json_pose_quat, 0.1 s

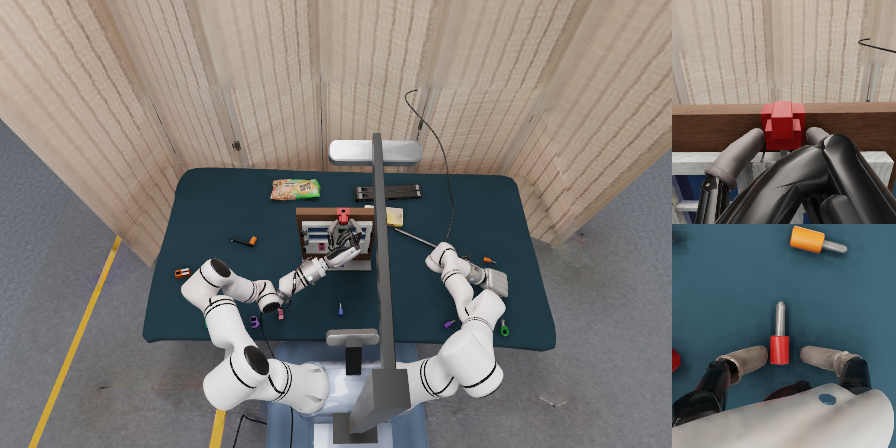R 357 -492 14, 21 -2 -98, -12 -99 0, 29, tips 14 94 120, 4 122 151, -8 78 94, -25 82 77, -43 76 77. L 442 10 307, 100 2 -2, 1 -100 -3, 33, tips 20 94 119, 44 122 143, 34 75 79, 51 74 70, 61 80 51. Camera -129 49 1255, 51 -2 -86, -2 -100 0
{"right": {"position": [0.357, -0.492, 0.014], "rotation": [0.004, 0.992, -0.062, 0.107], "gripper": 0.029, "thumb": [0.014, 0.094, 0.120], "index": [0.004, 0.122, 0.151], "middle": [-0.008, 0.078, 0.094], "ring": [-0.025, 0.082, 0.077], "little": [-0.043, 0.076, 0.077]}, "left": {"position": [0.442, 0.010, 0.307], "rotation": [0.016, -0.713, 0.005, -0.701], "gripper": 0.033, "thumb": [0.020, 0.094, 0.119], "index": [0.044, 0.122, 0.143], "middle": [0.034, 0.075, 0.079], "ring": [0.051, 0.074, 0.070], "little": [0.061, 0.080, 0.051]}}

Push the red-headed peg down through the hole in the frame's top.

{"right": {"position": [0.358, -0.490, 0.010], "rotation": [0.003, 0.993, -0.059, 0.107], "gripper": 0.019, "thumb": [0.014, 0.095, 0.118], "index": [0.004, 0.119, 0.150]}, "left": {"rotation": [0.015, -0.714, 0.005, -0.700], "gripper": 0.039, "thumb": [0.019, 0.094, 0.118]}}
